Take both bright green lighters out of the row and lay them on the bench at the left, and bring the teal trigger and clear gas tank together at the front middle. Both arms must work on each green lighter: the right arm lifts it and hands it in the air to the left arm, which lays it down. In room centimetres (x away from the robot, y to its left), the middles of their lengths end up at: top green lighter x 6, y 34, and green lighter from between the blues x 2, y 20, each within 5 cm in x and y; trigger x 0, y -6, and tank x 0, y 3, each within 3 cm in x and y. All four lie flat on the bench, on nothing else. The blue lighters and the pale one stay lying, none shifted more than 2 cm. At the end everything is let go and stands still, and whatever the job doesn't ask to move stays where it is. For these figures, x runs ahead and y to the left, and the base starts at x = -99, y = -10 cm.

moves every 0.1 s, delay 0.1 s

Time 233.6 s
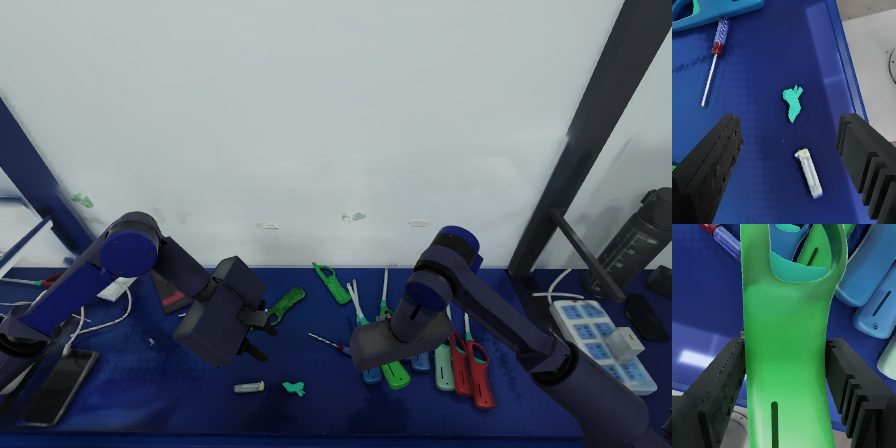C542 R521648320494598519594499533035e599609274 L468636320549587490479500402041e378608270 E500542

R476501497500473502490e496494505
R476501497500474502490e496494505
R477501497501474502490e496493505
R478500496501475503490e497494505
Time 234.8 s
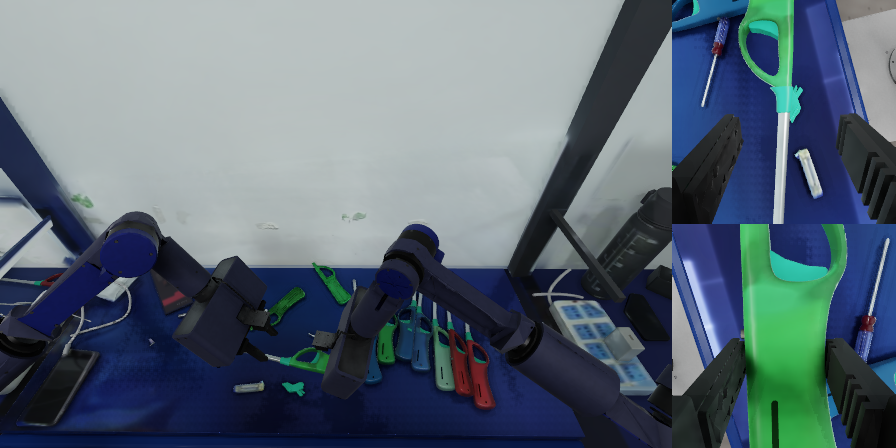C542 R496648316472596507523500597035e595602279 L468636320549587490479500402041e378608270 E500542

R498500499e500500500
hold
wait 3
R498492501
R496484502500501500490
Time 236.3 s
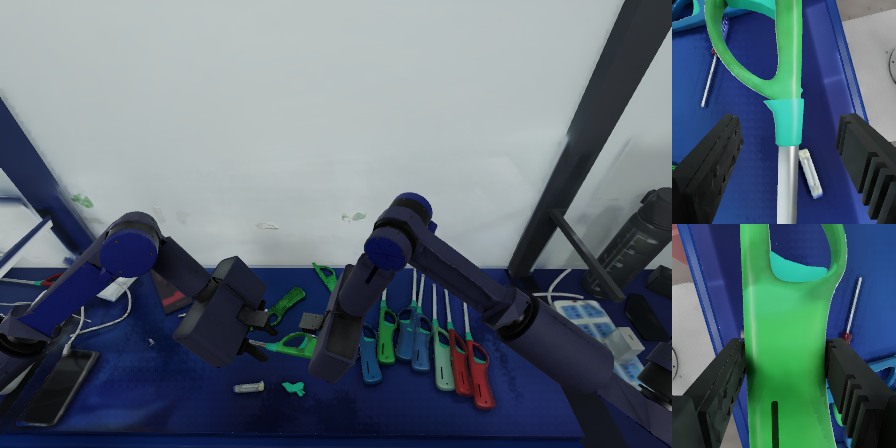C542 R492636317471596508524499597035e590595283 L468636320549587490479500402041e378608270 E500542

L500500500500500500460
L500500500500500500460
L500501500500500500472
L500500500500500500488
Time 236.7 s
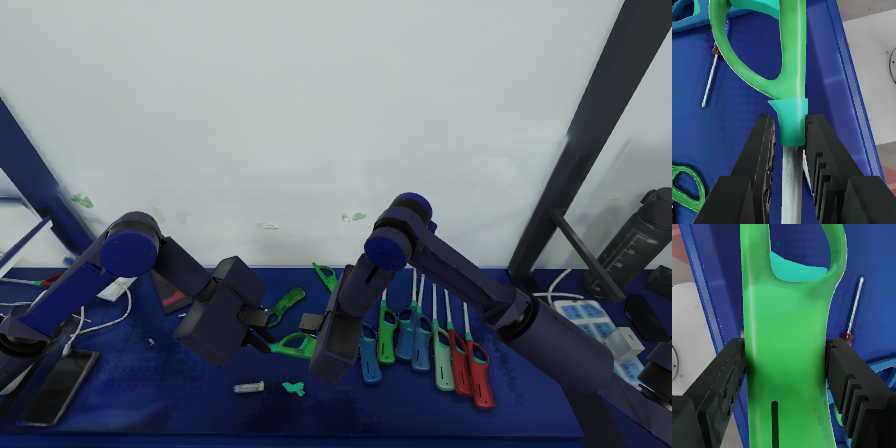C542 R492636317471596507523500597035e590595283 L468636320549587490479500402012e378608270 E500542

L500500500500500500488
L500501500500500500488
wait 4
R500500500500500500514
R500500500500500500514
R500501500500500500510
hold
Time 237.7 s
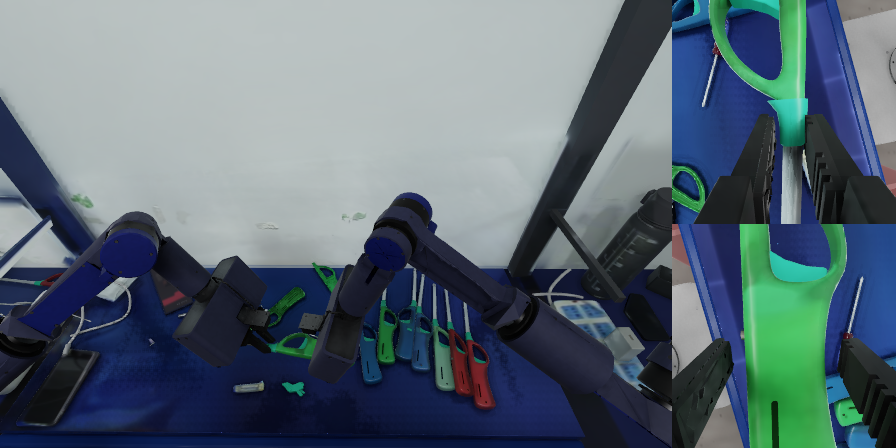C542 R492636317471596507524500597048e590595283 L468636320549587490479500402012e378608270 E500542

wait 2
R500491500
R500482500
R507480499
R515480497
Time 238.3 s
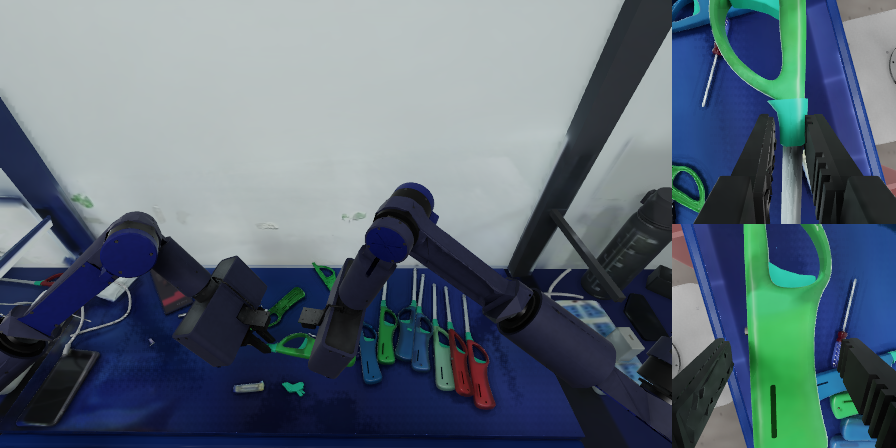C542 R493631317471596508524499597048e590593284 L468636320549587490479500402012e378608270 E500542

R517479497
R517479497
R510489498
R502498500
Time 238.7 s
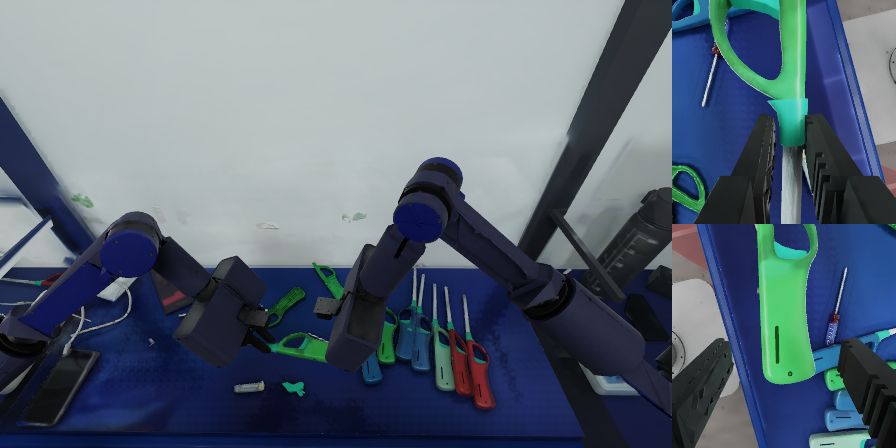C542 R499622316471596508524499597048e594591285 L468636320549587490479500402012e378608270 E500542

hold
hold
L498502501499498500490e499502498
L492507505499493500490e496508492
L483513510499485500490e493516484
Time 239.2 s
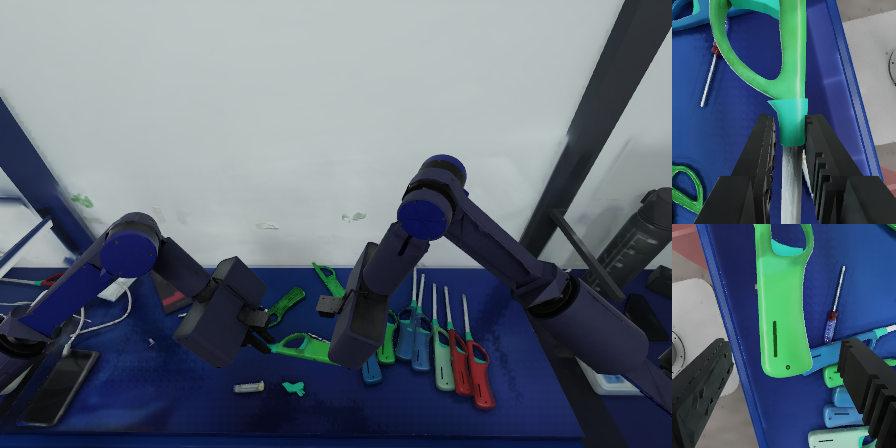C542 R500622316471596508524499597048e594591285 L468637320549587490481500402012e377609268 E500542

L473519513498477501490e489522475
L463524515497472501490e487525469
L453528516497467500490e485528462
L442531515497463501490e484528456
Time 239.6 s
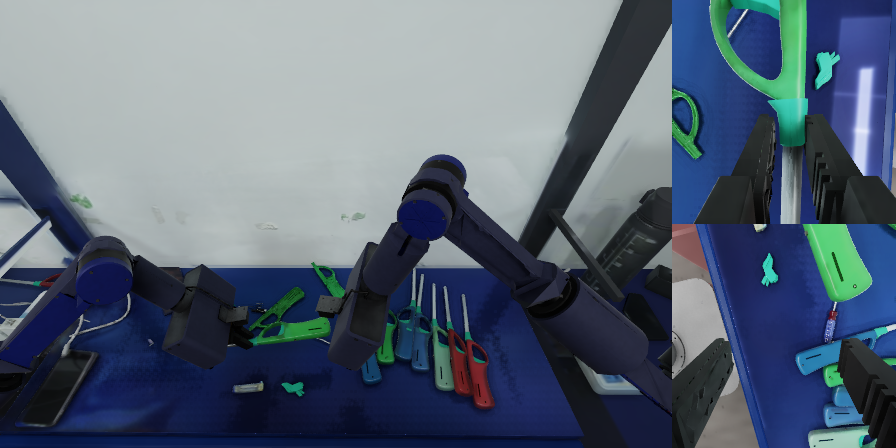C542 R500622316471596508524499597048e594591286 L454645327549587506520496402012e373618257 E500542

L431532512497461502490e484526452
L423530507497460501490e483523449
L417528501498460502490e483519448
L415524496500462503490e485515449
